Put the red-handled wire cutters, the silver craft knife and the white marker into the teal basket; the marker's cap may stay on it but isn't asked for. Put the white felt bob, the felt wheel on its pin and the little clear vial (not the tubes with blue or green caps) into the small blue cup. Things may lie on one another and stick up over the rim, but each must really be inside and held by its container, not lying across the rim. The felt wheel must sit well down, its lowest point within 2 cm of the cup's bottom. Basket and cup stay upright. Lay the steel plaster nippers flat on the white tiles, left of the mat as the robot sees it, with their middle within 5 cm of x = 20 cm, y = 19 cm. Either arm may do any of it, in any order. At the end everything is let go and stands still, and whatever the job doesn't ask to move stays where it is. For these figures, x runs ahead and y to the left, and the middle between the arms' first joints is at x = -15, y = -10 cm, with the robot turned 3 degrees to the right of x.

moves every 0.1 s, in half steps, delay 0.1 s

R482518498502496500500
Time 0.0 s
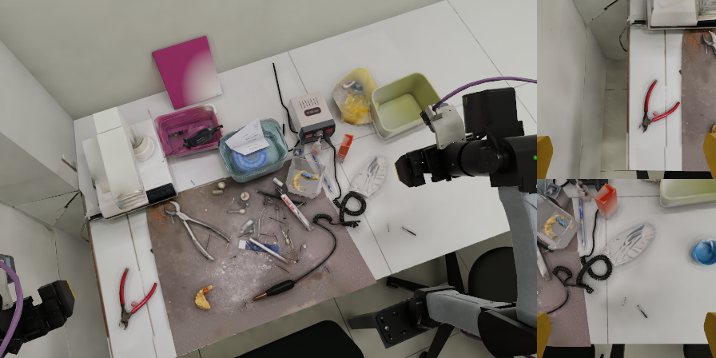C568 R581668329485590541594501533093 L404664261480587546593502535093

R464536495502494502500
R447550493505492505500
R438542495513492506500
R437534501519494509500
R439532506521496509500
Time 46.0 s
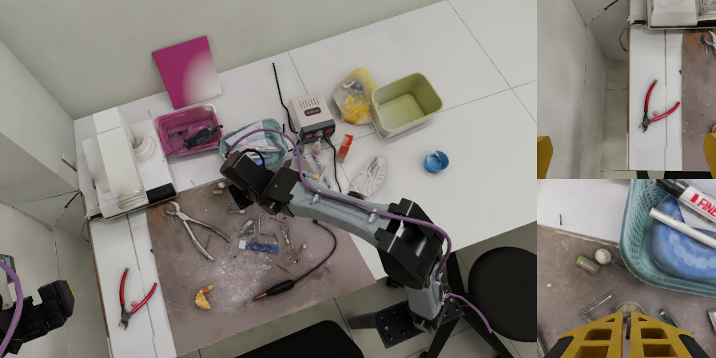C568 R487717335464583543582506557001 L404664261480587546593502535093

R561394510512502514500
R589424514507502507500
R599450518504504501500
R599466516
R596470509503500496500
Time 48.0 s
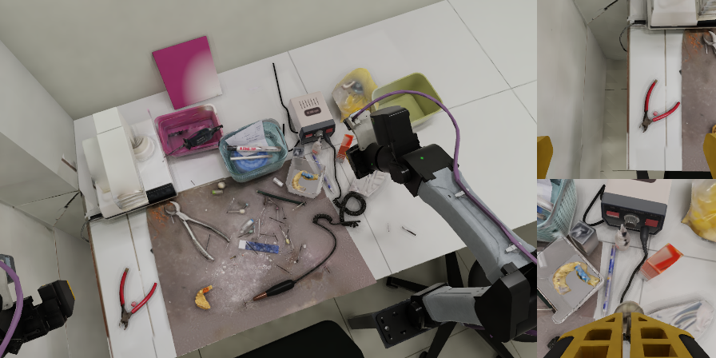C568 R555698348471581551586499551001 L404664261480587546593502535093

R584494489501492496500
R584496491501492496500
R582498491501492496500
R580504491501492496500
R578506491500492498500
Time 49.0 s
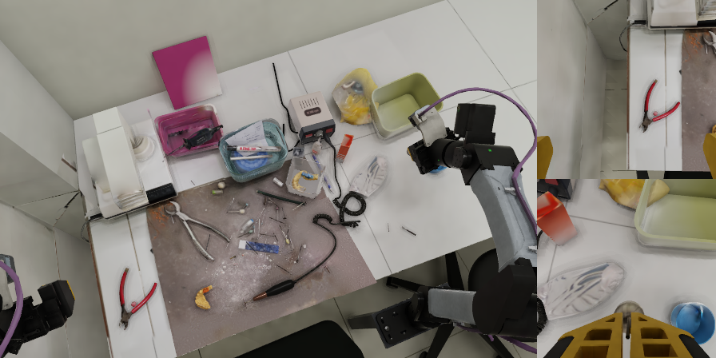C568 R592700352479582553587491548001 L404664261480587546593502535093

R568546501496492499500
R566544505498494500500
R567542509502494498500
R563538513504494499500
R555534514506494499500
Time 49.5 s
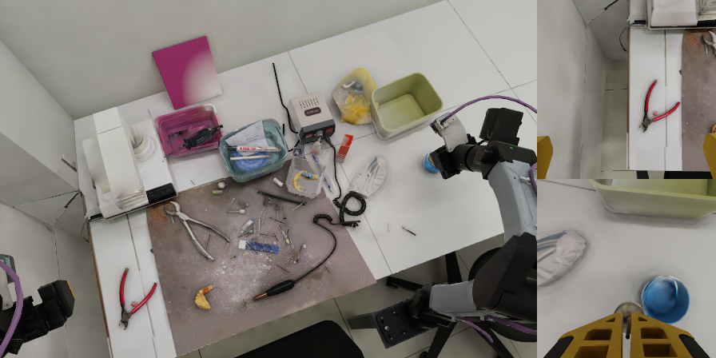C568 R608709352481585549587491548001 L404664261480587546593502535093

R544526514506494499500
R525514511506494501500
R521512511506494501500
R519508511506494503500
R521508511506496503500
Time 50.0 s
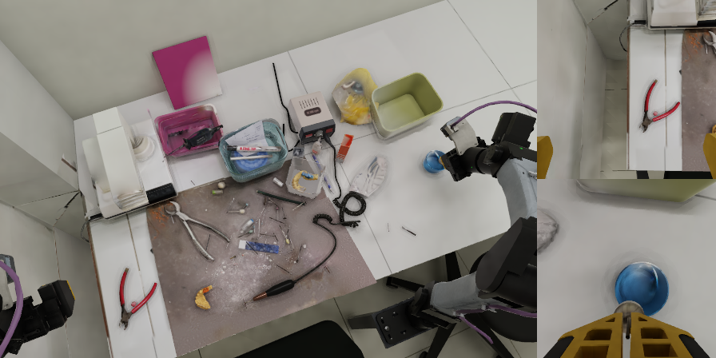C568 R616714353482585549586490550001 L404664261480587546593502535093

R520506513506498503500
R518502515508498501500
R516498514508498501500
R518498515508498501500
R518500515506498503500
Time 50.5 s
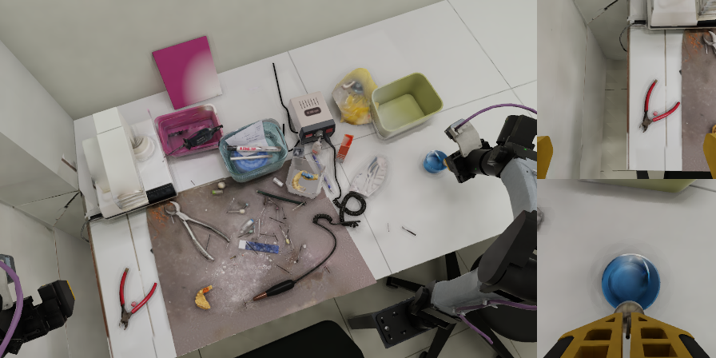C568 R619717353483586549586489550001 L404664261480587546593502535093

R512498514506498503500
R508492515506498503500
R504486515508498503500
R504484515508500503500
R504486515508500503500
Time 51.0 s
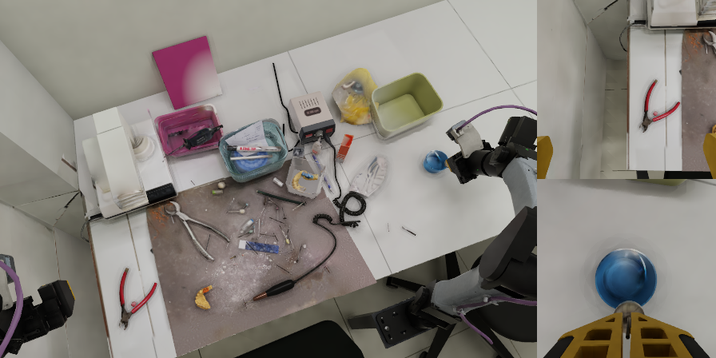C568 R621718353482586548586489551001 L404664261480587546593502535093

R504486515508500503500
R504488513508500503500
R503492508
R499498504
hold
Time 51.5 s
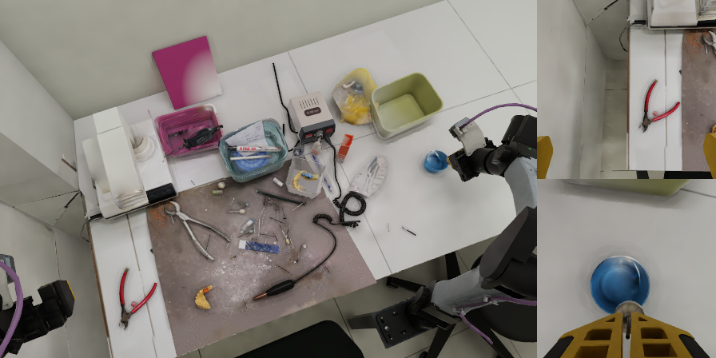C568 R621717355481584551586489550001 L404664261480587546593502535093

hold
hold
hold
R495524507492498503500
R492544515487496504500
R490542513487496504500
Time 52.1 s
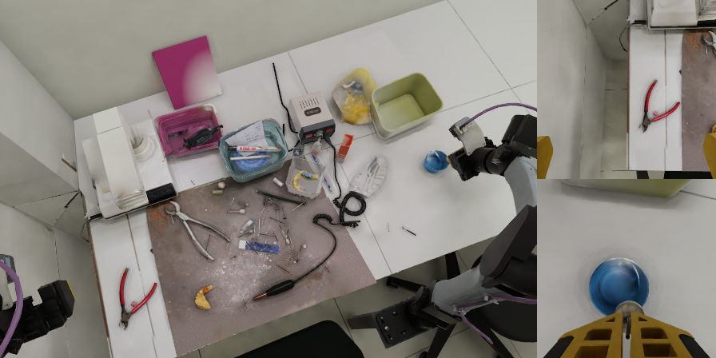C568 R622718356481584550586490550001 L404664261480587546593502535093

R487542508487496504500
R485530508490496503500
R484530510492494503500
R485530506490496503500
R488522502492496501500
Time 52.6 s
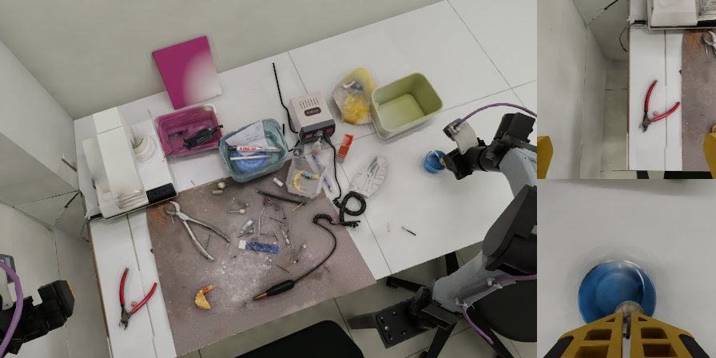C568 R622726358477587544585496552001 L404664261480587546593502535093

R488516502494496501500
R488514500494498501500
R488518498494498501500
R488522498494498501500
R488522498494498501500
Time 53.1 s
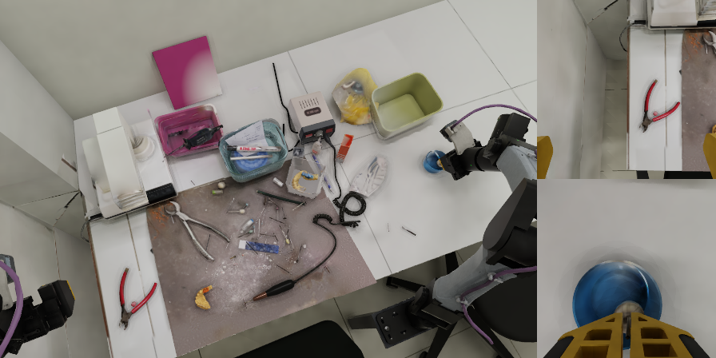C568 R621730359476588541585499552001 L404664261480587546593502535093

R488518498494498501500
R488512496494498501500
R488506496
R488504498
R488504498
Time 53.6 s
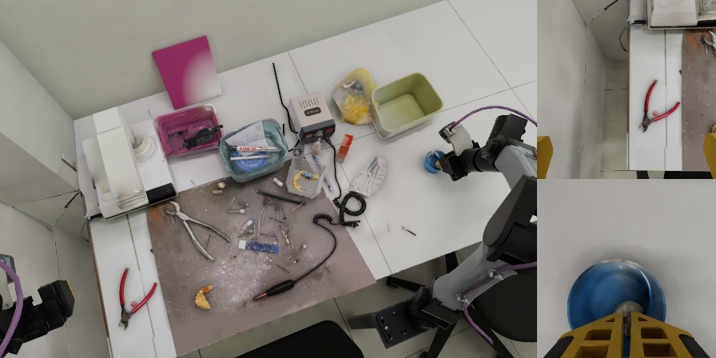C568 R621732359475588540585500552001 L404664261480587546593502535093

R488504496
R491504495
R495504495496500499514
R497504494496500499508
R499504494496500499505
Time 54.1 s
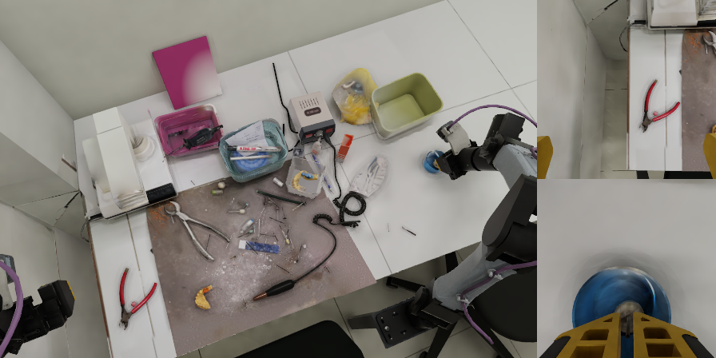C568 R620732359475588540584500554007 L404664261480587546593502535093

R501504494
R501504494
R501502494
R503502496
R503502496
R503500496
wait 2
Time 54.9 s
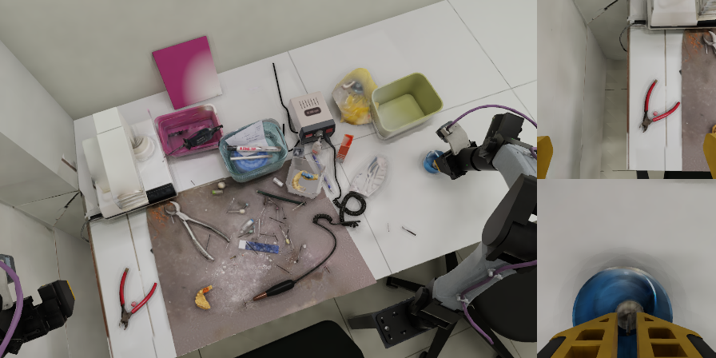C568 R620732359475588539584500554007 L404664261480587546593502535093

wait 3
R500474500506500497500
R500448502513500494500
R500420502521500491500
R500394502528500490500
R483388494528504490500
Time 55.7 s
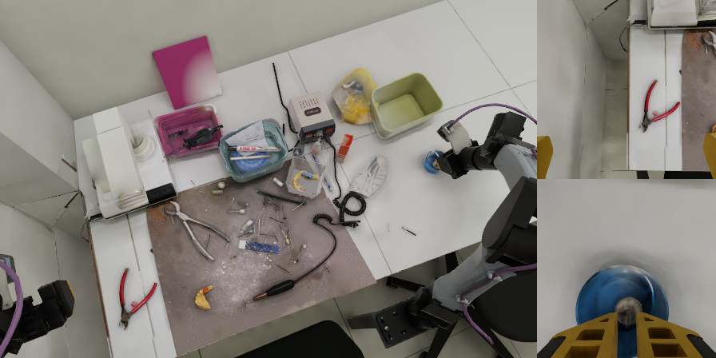C568 R620728359477588542584497553007 L404664261480587546593502535093

R464400481523508491500
R440432466515512496500
R427456458506516499500
R425466457504520501500
R431468462506524499500
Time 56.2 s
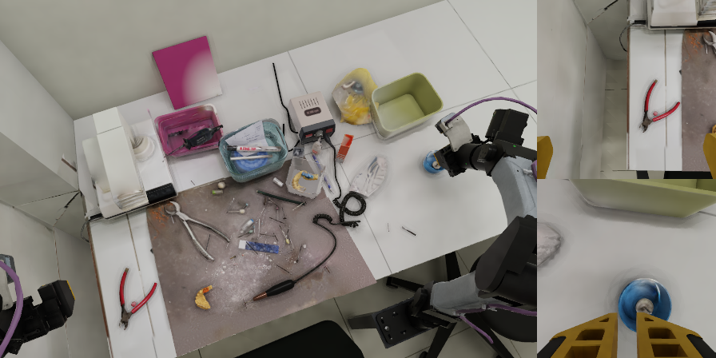C568 R611713355482584551586488550007 L404664261480587546593502535093

R433468462508528499500
R434468467510530499500
R435472471512532500500
R437474475514532500500
R439478475516534502500
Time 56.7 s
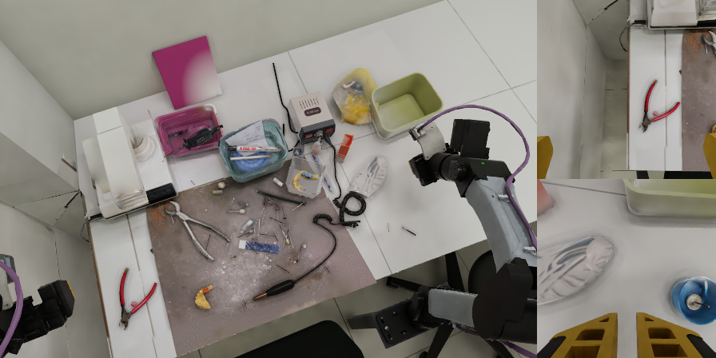C568 R593710347487585551590489542007 L404664261480587546593502535093

R440478482520536503500
R440478484522538503500
R439478490524538503500
R440476494526538504500
R442476494525540506500
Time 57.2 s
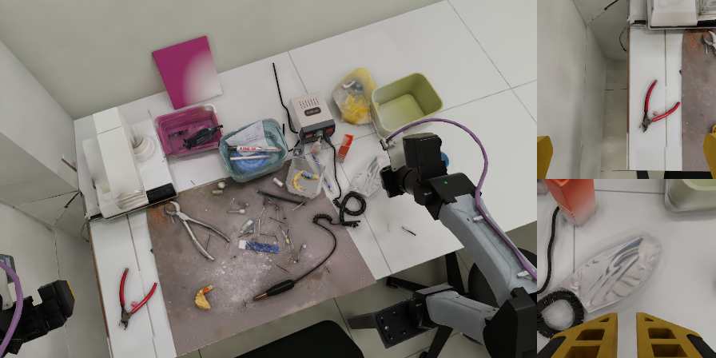C568 R576710340493584553594488531007 L404664261480587546593502535093

R442474496527540506530
R442476494527542508530
R440480496525542508515
R440484496523542507500
R438480497523542507500
